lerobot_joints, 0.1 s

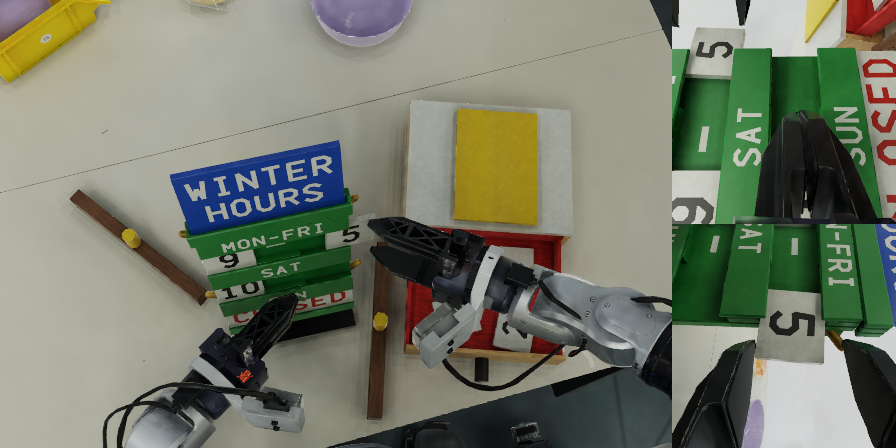R joints -48 -102 57 -33 1 -15 -15, 283 -87 213, 61 78 -15, 20 3 98, 49. L joints -7 28 -10 -36 43 -18 -36, 260 13 149, 57 -81 -13, -18 3 -98, 0. Camera 77 9 939, 30 -8 -95, -24 -97 0
{"right_j1.pos": -48.4, "right_j2.pos": -101.6, "right_j3.pos": 57.4, "right_j4.pos": -33.2, "right_j5.pos": 0.7, "right_j6.pos": -15.5, "right_j7.pos": -15.5, "right_grip.pos": 60, "left_j1.pos": -7.2, "left_j2.pos": 28.2, "left_j3.pos": -9.8, "left_j4.pos": -36.1, "left_j5.pos": 43.0, "left_j6.pos": -17.9, "left_j7.pos": -36.3, "left_grip.pos": 0}

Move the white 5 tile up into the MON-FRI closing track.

{"right_j1.pos": -46.3, "right_j2.pos": -104.1, "right_j3.pos": 58.7, "right_j4.pos": -29.1, "right_j5.pos": -0.2, "right_j6.pos": -23.7, "right_j7.pos": -20.0, "right_grip.pos": 35, "left_j1.pos": -7.2, "left_j2.pos": 28.2, "left_j3.pos": -9.8, "left_j4.pos": -36.1, "left_j5.pos": 43.0, "left_j6.pos": -17.9, "left_j7.pos": -36.3, "left_grip.pos": 0}
